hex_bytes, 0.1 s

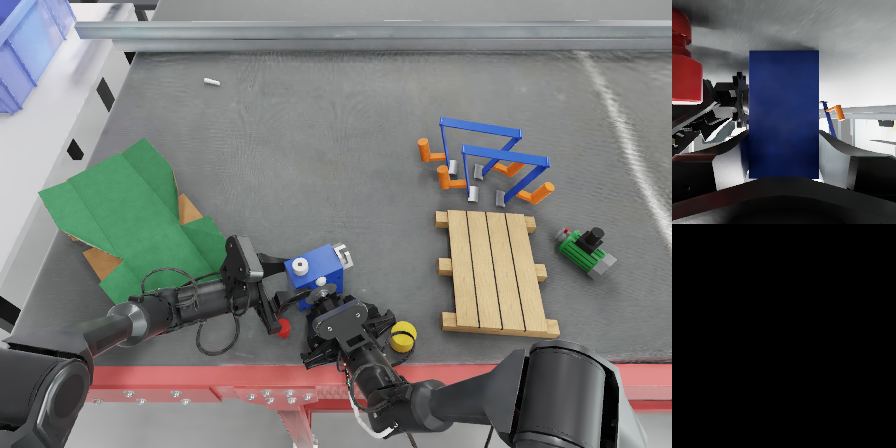R -10 712 305, -40 43 81, -89 2 -45, 54. L -72 672 352, 85 32 41, -43 0 90, 54. Camera 746, 0 82 57, 100 1 0

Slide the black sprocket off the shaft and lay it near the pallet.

800800800800800800739800800800800800800D66
